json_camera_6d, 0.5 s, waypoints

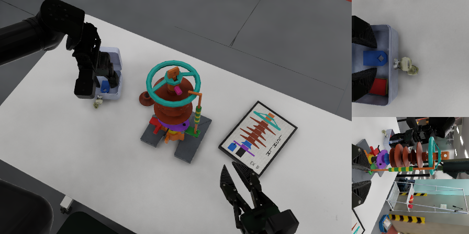R 126 118 782, -35 -72 60, 94 -31 16, 19. L -231 -104 1103, 1 35 94, -100 -6 3, 37. Camera 954, 0 -46 -89
{"right": {"position": [0.126, 0.118, 0.782], "rotation": [-0.071, -0.619, -0.782, 0.936, -0.312, 0.163], "gripper": 0.019}, "left": {"position": [-0.231, -0.104, 1.103], "rotation": [-0.062, 0.934, -0.351, -0.998, -0.055, 0.031], "gripper": 0.037}}

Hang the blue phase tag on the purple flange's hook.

{"right": {"position": [0.126, 0.118, 0.782], "rotation": [-0.071, -0.619, -0.782, 0.936, -0.313, 0.163], "gripper": 0.019}, "left": {"position": [-0.231, -0.102, 1.103], "rotation": [-0.060, 0.932, -0.357, -0.998, -0.053, 0.031], "gripper": 0.016}}
